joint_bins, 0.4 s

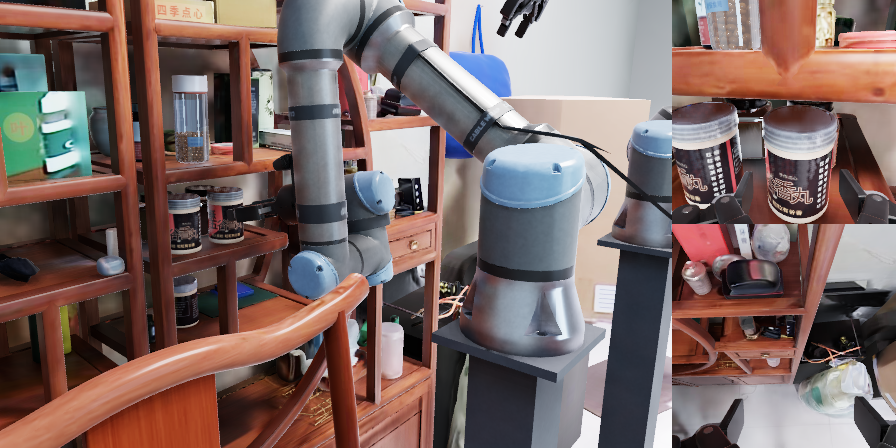R joints -73 -53 -113 -77 81 16, 374 -375 415, 49 -2 -87, -3 -100 1, 88. L joints -83 -144 -131 82 93 -1, 604 257 62, 96 17 -22, 17 -98 -1, 73. Camera -292 985 311, 65 -73 -23, -75 -67 0

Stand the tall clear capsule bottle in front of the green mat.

128 128 128 128 128 128 255 181 178 94 97 47 162 212
